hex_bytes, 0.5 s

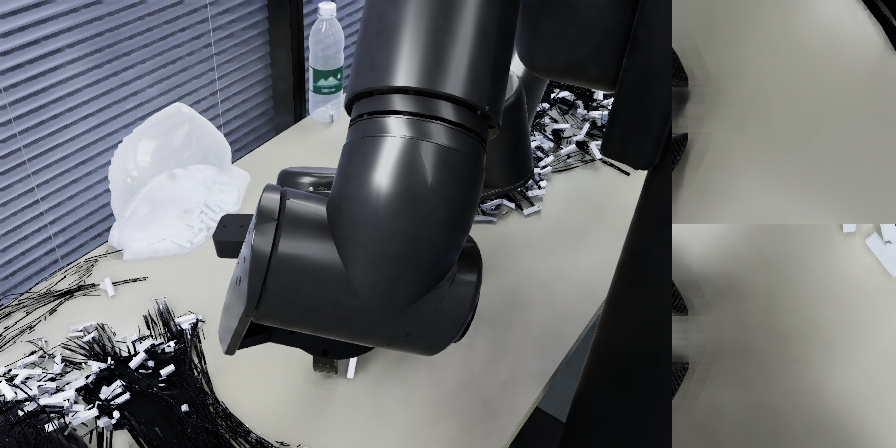R 92 686 692, -1 100 0, 100 0 10, 29. L -8 685 592, 0 100 -1, 16 1 99, 29. Camera 707, 0 63 78, 100 0 0

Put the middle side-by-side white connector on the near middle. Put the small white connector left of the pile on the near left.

8048068477FC8047EF96B80280082C8057FD7F496A
